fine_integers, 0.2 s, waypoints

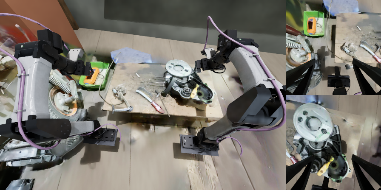R 391 -313 223, 39 8 -92, 20 -98 0, 90. L 273 362 302, 46 1 -89, 2 -100 0, 90. Camera -81 -17 720, 48 9 -87, 9 -99 -5
39147,-31255,22305,-30162,-3046,-6299,8960,27333,36151,30173,-30463,-374,-7390,8960

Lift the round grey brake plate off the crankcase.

46474,-28210,20254,-29367,-5148,-6950,8960,27332,36151,30173,-30463,-374,-7390,8960
